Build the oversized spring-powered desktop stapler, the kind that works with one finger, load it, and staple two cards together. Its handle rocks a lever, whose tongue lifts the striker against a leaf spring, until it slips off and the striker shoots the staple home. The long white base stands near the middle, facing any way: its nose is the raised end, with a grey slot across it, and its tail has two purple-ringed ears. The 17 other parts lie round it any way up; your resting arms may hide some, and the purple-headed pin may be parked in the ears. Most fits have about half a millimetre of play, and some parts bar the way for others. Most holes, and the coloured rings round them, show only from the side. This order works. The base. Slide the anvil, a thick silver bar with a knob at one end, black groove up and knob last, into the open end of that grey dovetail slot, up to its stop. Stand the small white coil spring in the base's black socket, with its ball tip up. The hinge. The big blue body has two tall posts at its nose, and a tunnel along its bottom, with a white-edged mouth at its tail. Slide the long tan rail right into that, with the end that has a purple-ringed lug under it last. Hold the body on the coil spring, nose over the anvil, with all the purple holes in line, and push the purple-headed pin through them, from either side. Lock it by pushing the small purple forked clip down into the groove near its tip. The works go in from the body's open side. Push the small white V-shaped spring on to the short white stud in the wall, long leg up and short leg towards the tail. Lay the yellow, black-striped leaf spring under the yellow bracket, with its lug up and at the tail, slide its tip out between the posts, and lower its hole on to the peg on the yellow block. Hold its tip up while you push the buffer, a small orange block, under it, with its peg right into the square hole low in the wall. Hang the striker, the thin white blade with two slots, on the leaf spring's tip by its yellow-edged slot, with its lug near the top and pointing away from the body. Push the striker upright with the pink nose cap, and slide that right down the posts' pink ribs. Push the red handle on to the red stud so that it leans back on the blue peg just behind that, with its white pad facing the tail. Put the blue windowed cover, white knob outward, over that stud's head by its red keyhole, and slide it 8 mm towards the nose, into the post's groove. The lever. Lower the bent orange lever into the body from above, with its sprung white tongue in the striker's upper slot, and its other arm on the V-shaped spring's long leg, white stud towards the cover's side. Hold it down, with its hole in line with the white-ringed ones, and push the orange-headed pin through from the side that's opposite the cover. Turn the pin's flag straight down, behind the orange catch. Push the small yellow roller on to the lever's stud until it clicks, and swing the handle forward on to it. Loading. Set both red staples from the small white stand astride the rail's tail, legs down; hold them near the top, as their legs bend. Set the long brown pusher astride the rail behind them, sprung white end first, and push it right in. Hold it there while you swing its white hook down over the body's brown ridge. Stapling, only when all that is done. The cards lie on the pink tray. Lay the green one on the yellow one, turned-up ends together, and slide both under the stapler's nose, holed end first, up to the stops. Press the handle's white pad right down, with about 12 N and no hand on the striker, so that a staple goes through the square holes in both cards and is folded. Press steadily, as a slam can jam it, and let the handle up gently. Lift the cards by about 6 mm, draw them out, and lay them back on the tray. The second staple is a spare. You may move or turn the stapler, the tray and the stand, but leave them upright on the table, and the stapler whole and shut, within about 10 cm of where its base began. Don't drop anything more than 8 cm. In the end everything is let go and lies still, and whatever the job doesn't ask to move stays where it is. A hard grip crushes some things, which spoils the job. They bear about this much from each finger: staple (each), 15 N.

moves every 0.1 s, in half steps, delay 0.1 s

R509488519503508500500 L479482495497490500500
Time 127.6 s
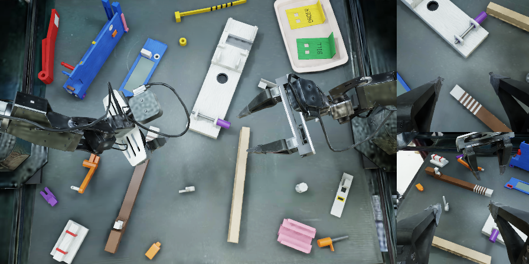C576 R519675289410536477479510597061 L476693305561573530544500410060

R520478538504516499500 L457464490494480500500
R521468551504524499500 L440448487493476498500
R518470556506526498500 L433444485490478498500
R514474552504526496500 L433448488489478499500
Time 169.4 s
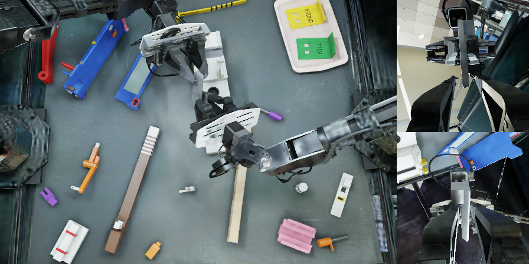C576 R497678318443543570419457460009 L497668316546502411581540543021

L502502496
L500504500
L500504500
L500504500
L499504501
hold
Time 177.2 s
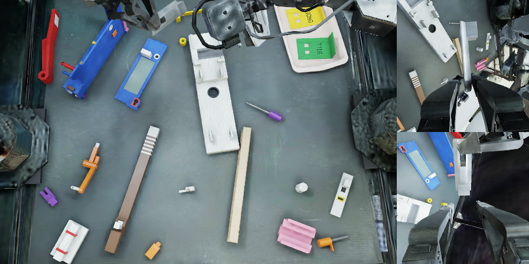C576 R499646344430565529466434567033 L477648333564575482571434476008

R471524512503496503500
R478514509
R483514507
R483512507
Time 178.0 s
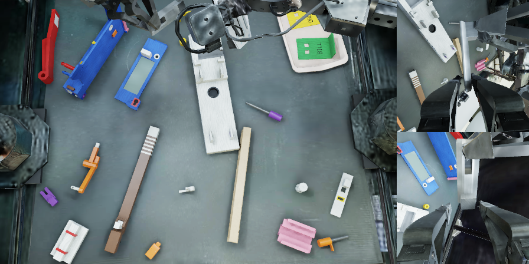C576 R493653346429565528464433565034 L477648333564575482571434476008

R486496505
R484494506
R488492505
R491486502
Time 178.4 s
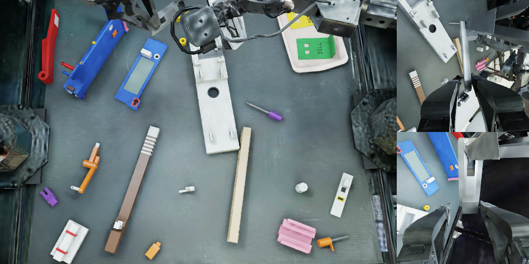C576 R491655347429565528464433566034 L477648333563575482571434476008

R494486500
R494486500
R494486500
R494488500
R496492498
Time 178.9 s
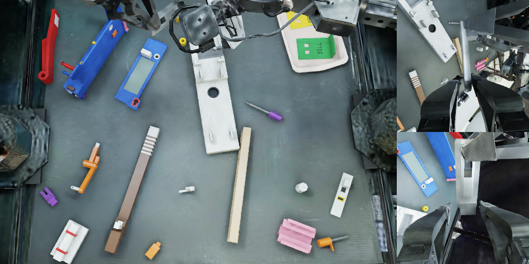C576 R491654347429564528465433565034 L477648333564575482571434476008

R499494499
hold
hold
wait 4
R500498500500500500467
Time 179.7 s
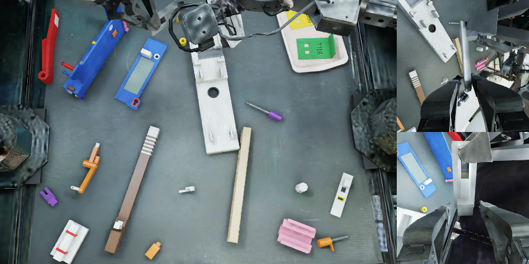C576 R490653347429564528465433565034 L477648333564575482571434476008

R500500500500500497467
R500498500500500500480
R501502501500500500481
R500502500500500500481
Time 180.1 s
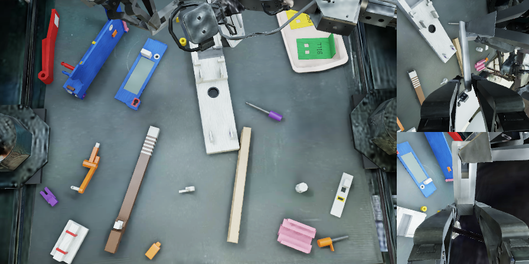C576 R491653347429564528465433565020 L477647333564575482571434476008

R500500500500500500481
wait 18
L500500500500500500514
L500500500500500500513
L500500500500500500511
hold
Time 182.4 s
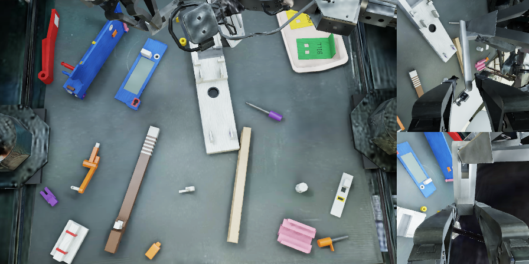C576 R490653347429564528465433565020 L477648333563575482571434476020

L488482505
L474470510
L458450516500498503500
L448432522501496504500
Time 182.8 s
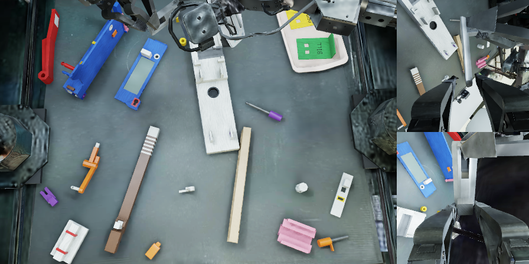C576 R490653347429564528465433565020 L474645333562576481572435475021

L461448519501494504500
L477472510499490517500
L486490505497488530500
R518502500496506493490 L494510502498486537500
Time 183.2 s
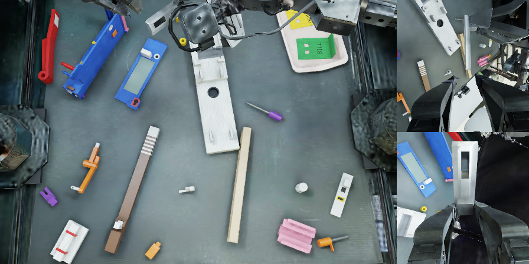C576 R490653347429564528465433565020 L468638335555582483579442480021

R540508499490510485490 L503526497499486541500
R558522505486514481490 L509534498502486538500
R567530510487516482490 L511534501504486534500
R569536514487516482490 L511532501504488529500
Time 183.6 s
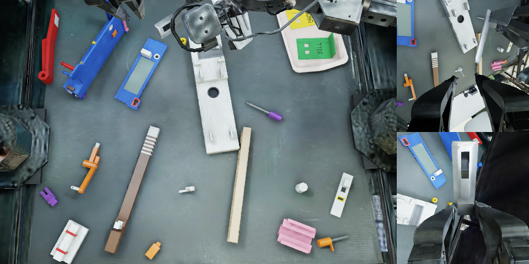C576 R498658347438574527462442572020 L469642334537592487591462486021

R568544517487514482490 L513536502507488526500
R568550517487514482490 L513538502508486527500
R567550515487516482490 L516540499510486526500
R564552515488516484490 L517542498510486526500
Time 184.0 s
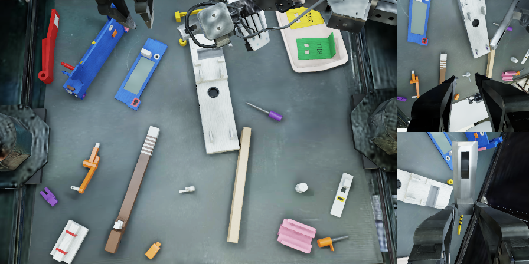C576 R510667350450582526462452579020 L471647333522597493597477492021

R564556515488516484490 L518544500513488526500
R563558516488514484490 L517542501514488525500
R563558516487514482490 L518544500516488524500
R561558515485516484490 L517544501518486524500
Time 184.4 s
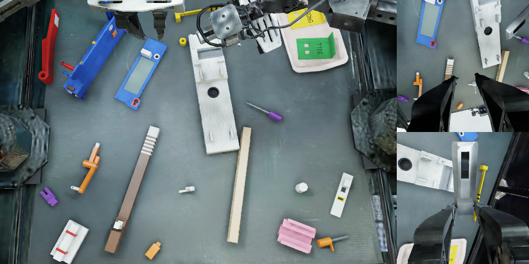C576 R520678352460589524465461585020 L474654331508600501600492497021

R561560518487516482490 L518544500520486522500
R560568516487516482490 L520546498521488521500
R559572515486516481490 L520546501523488520500
R559574512484516482490 L518546502523488520500
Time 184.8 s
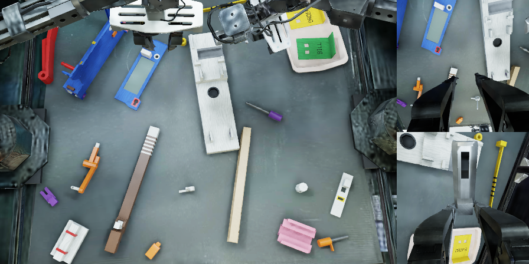C576 R530688354471594520469471590020 L478662330494599512600506503021

R557574513483516481490 L518546502526488517500
R557576516483516478490 L520546504527488516500
R554574513484516479490 L520546501527490516500
R550576511483518478490 L524550503530490513500
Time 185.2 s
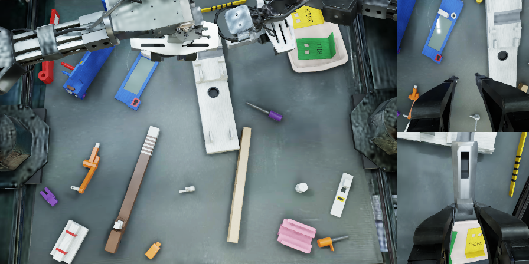C576 R539699357483598514475482595020 L482671328483595525598515510021

R546580513480520475490 L525554504535490512500
R538566506481516479490 L522542504531494507500
R511548503484516482490 L522546504535496506500
R484536501484516482490 L525556504541494507500
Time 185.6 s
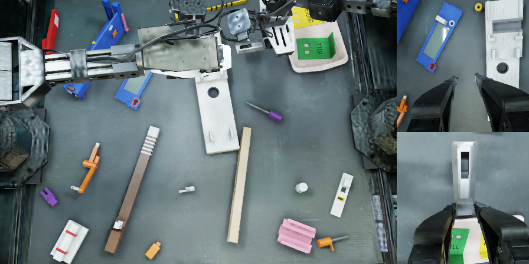C576 R545711358497600505484495599020 L486679327477588541597517517021

R468524497490510485490 L527566506546496507500
R458510492495504494490 L525570504548498506500
R467500490 L524564508548502500500
R482496492 L518556511544502498500
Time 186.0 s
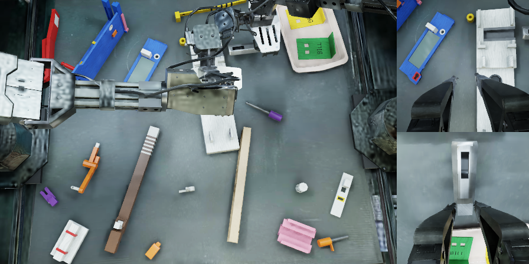C576 R540714357502600500489500599020 L492692327475574562596514523021

R495496497 L511536512534502499500
R497498497 L508530515528504499500
R496498496 L506524516526504496500
R497496497 L505522517526504496500
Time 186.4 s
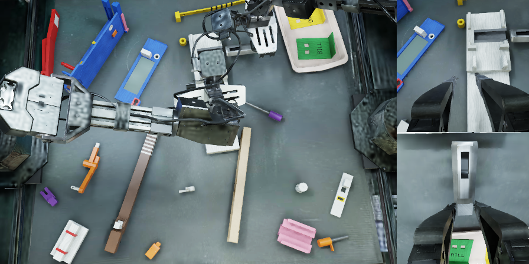C576 R540714357502600500489500599020 L495699327478563574597508522021

R497496497 L501518513521504497500
L499512511517502498500
L499508511516502497500
L496508517516502497500
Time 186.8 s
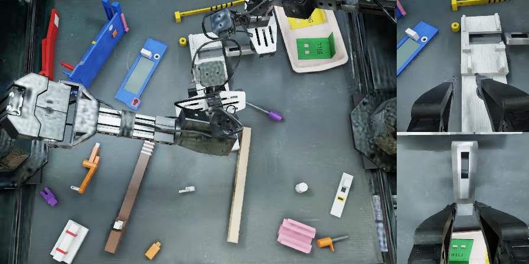C576 R539713357502600500489500599020 L496703329481557580598503521021

L495508518519504497500
L496510517519506497500
L498504513514504498500
L497500508510502499500
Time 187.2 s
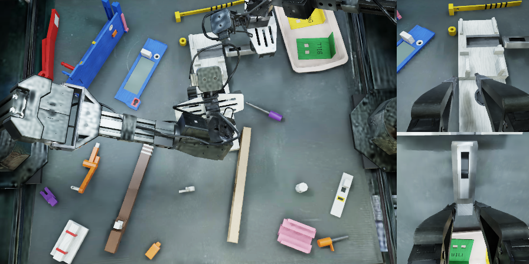C576 R539713357502600500489500599020 L496705330485551585598499518021

L494496508506500500500
L494496505
L493496507
L494494508
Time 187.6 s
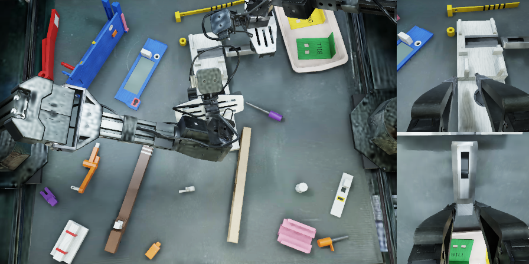C576 R539713357502600500489500599020 L496705331485550585598499518021

L494496505
L497494503
L499494501
L498496504
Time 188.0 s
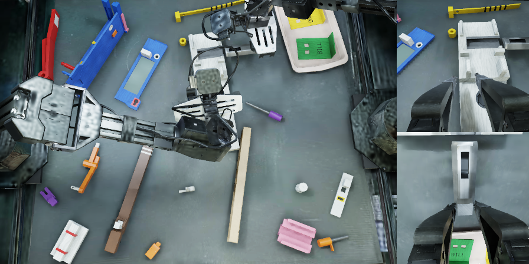C576 R539713357502600500489500599020 L496705331485549586598499518021

L501496501
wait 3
L502498511501502499500
L503498521503504497500
L501498526
L500498527
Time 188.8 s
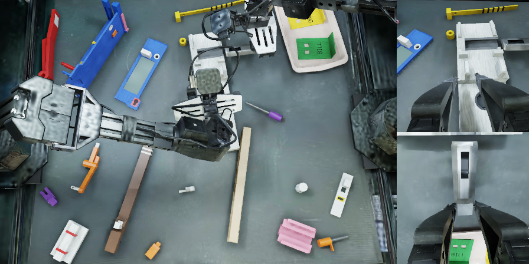C576 R539713357502600500489500599020 L496706333487548587599499516021

L499496525
L499498523
L497500521
L497504521
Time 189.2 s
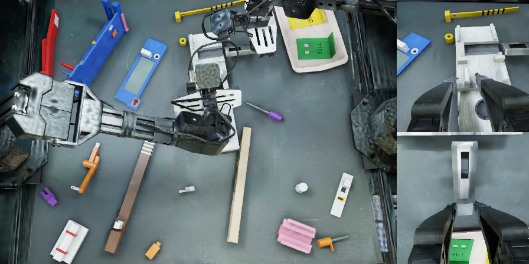C576 R539713357502600500489500599020 L496707336487548587599498516021

L499500517
L498498513
L500498508
L498500507
